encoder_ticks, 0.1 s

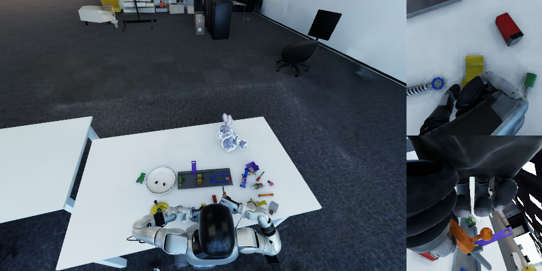R joints 5 -49 -22 -52 -72 -65 3, 206 -92 110, 71 5 -70, 5 -100 -3, 15, tips 8 -82 133, 7 -110 131, 13 -77 86, 27 -80 86, 39 -82 70. L joints -26 64 -59 -40 95 -23 5, 177 31 13, 47 -15 -87, -31 -95 0, 44, tips 6 65 137, 2 122 135, 10 78 85, 25 81 82, 38 84 71. Camera -129 50 1011, 66 -4 -75, -4 -100 2
2100,1495,1794,1457,1230,1311,2087,15,8,-82,133,7,-110,131,13,-77,86,27,-80,86,39,-82,70,1749,2781,1376,1592,3131,1781,2106,44,6,65,137,2,122,135,10,78,85,25,81,82,38,84,71

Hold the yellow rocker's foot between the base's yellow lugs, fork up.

2100,1495,1794,1457,1230,1311,2087,0,7,-82,133,7,-110,131,13,-77,86,28,-80,86,39,-82,70,1752,2778,1374,1595,3138,1783,2108,38,6,66,136,2,120,134,10,78,85,25,81,82,38,84,71
